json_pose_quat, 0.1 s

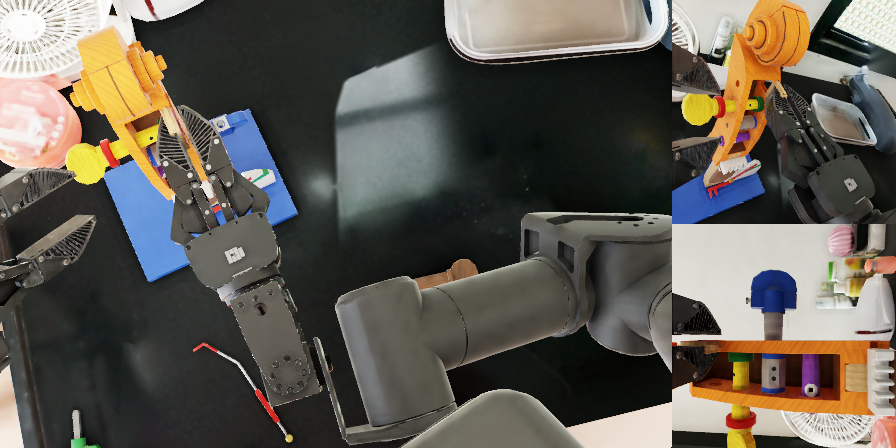R 446 36 265, 100 -5 0, 5 100 0, 10. L 421 146 279, 32 -74 -59, -79 12 -59, 41. Camera 190 1 928, 16 -8 -98, -46 -89 0
{"right": {"position": [0.446, 0.036, 0.265], "rotation": [0.707, 0.015, 0.707, -0.018], "gripper": 0.010}, "left": {"position": [0.421, 0.146, 0.279], "rotation": [0.076, 0.487, -0.746, 0.448], "gripper": 0.041}}

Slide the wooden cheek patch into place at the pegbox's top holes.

{"right": {"position": [0.449, 0.035, 0.265], "rotation": [0.706, 0.015, 0.708, -0.019], "gripper": 0.000}, "left": {"rotation": [0.077, 0.486, -0.746, 0.448], "gripper": 0.042}}
